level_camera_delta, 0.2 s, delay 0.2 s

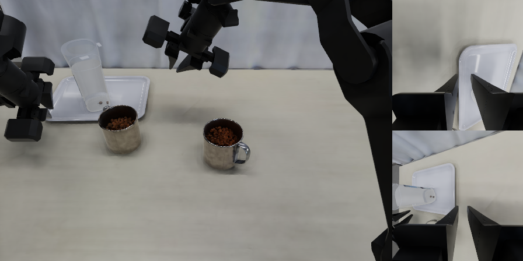R -45 334 539, -44 84 32, 89 46 1, 14. L -343 414 472, -1 90 43, -1 -43 90, 20. Camera 465, 1 71 70, 100 -1 0

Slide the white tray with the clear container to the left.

R500500500500500500502 L501507502500500500501
